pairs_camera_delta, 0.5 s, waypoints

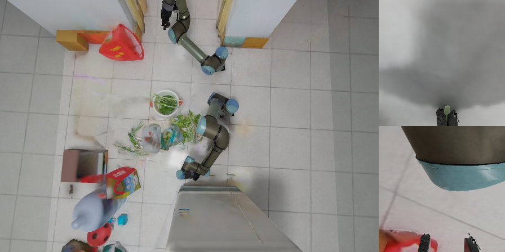R -206 -808 1172, -32 19 93, 37 93 -6, 32. L 111 459 1395, 60 22 77, 27 -96 7, 3. Camera 1446, 0 -7 -100

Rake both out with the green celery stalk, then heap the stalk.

R: position x=+0 y=+0 z=+0 grip=-1 | L: position x=+4 y=-88 z=-73 rotation rx=+0.1 ry=+0.9 rz=+14.0 grip=-3
